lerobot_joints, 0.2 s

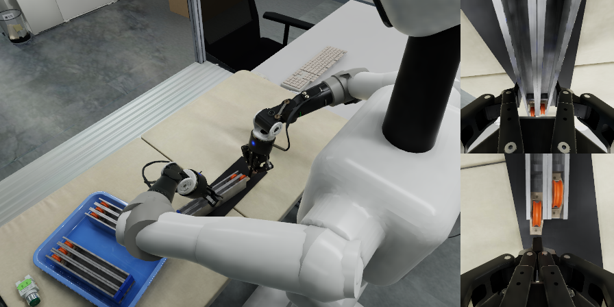R joints -50 -32 80 -91 38 -18 62, 352 -118 40, 5 21 -98, 98 -18 1, 1. L joints -68 20 -106 -67 143 38 18, 388 27 47, -9 -53 -85, 98 -18 0, 43. Camera -22 428 881, 43 -50 -75, -76 -65 0
{"right_j1.pos": -49.7, "right_j2.pos": -31.5, "right_j3.pos": 79.6, "right_j4.pos": -91.4, "right_j5.pos": 38.3, "right_j6.pos": -18.4, "right_j7.pos": 62.3, "right_grip.pos": 1, "left_j1.pos": -68.2, "left_j2.pos": 19.9, "left_j3.pos": -106.4, "left_j4.pos": -66.6, "left_j5.pos": 142.8, "left_j6.pos": 38.4, "left_j7.pos": 18.0, "left_grip.pos": 48}

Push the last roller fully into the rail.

{"right_j1.pos": -49.7, "right_j2.pos": -30.7, "right_j3.pos": 79.6, "right_j4.pos": -90.9, "right_j5.pos": 38.3, "right_j6.pos": -18.1, "right_j7.pos": 62.5, "right_grip.pos": 2, "left_j1.pos": -68.2, "left_j2.pos": 19.9, "left_j3.pos": -106.4, "left_j4.pos": -66.6, "left_j5.pos": 142.8, "left_j6.pos": 38.4, "left_j7.pos": 18.0, "left_grip.pos": 1}
